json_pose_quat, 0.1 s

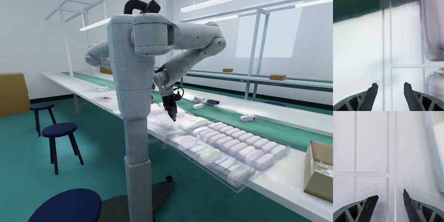R 232 77 30, 24 1 -97, 1 -100 0, 33. L 230 449 29, 33 1 -94, 1 -100 -1, 33. Camera -215 -775 395, 41 86 -31, 90 -43 0
{"right": {"position": [0.232, 0.077, 0.030], "rotation": [0.003, -0.993, -0.005, -0.119], "gripper": 0.033}, "left": {"position": [0.230, 0.449, 0.029], "rotation": [0.005, -0.986, -0.004, -0.167], "gripper": 0.033}}

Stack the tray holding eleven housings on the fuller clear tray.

{"right": {"position": [0.232, 0.076, 0.023], "rotation": [0.003, -0.993, -0.004, -0.118], "gripper": 0.021}, "left": {"position": [0.230, 0.449, 0.022], "rotation": [0.002, -0.986, -0.005, -0.165], "gripper": 0.021}}
